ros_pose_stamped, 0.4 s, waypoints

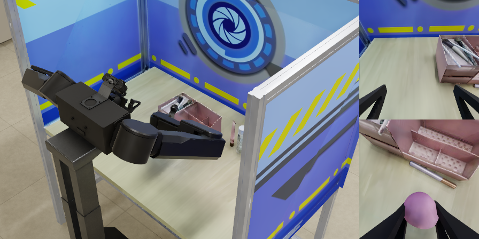R 423 55 101, 48 18 -86, 33 -94 -2, 35. L 423 309 166, 93 -2 -36, -3 -100 -1, 97. Camera -744 -1095 1513, 57 53 -63, 69 -73 0
right_pose: {position: {x: 0.4230, y: 0.0554, z: 0.1006}, orientation: {x: -0.951, y: -0.158, z: -0.260, w: 0.053}}
right_gripper: {position: 0.0349}
left_pose: {position: {x: 0.4231, y: 0.3092, z: 0.1658}, orientation: {x: 0.825, y: -0.015, z: 0.565, w: 0.002}}
left_gripper: {position: 0.0971}

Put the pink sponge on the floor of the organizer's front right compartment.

right_pose: {position: {x: 0.5266, y: 0.0119, z: 0.1058}, orientation: {x: -0.969, y: 0.011, z: -0.245, w: -0.003}}
right_gripper: {position: 0.0236}
left_pose: {position: {x: 0.4232, y: 0.3093, z: 0.1656}, orientation: {x: 0.825, y: -0.015, z: 0.565, w: 0.001}}
